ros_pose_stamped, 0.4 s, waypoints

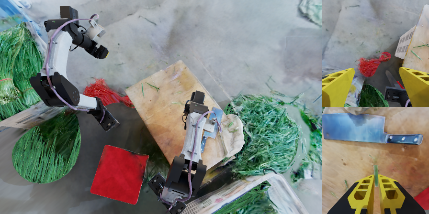R 331 -118 74, 11 -18 -98, -85 -52 0, 7. L 213 478 199, 41 6 -91, 17 -99 1, 93. Camera 105 -113 898, 19 21 -96, 75 -66 0
right_pose: {position: {x: 0.3307, y: -0.1175, z: 0.0740}, orientation: {x: 0.867, y: -0.486, z: 0.093, w: 0.054}}
right_gripper: {position: 0.0065}
left_pose: {position: {x: 0.2133, y: 0.4776, z: 0.1993}, orientation: {x: -0.973, y: -0.084, z: -0.214, w: 0.012}}
left_gripper: {position: 0.0934}

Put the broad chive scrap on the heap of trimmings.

right_pose: {position: {x: 0.4427, y: -0.2562, z: 0.1035}, orientation: {x: 0.904, y: -0.382, z: 0.184, w: 0.066}}
right_gripper: {position: 0.0000}
left_pose: {position: {x: 0.2133, y: 0.4774, z: 0.1990}, orientation: {x: -0.973, y: -0.084, z: -0.214, w: 0.011}}
left_gripper: {position: 0.0944}
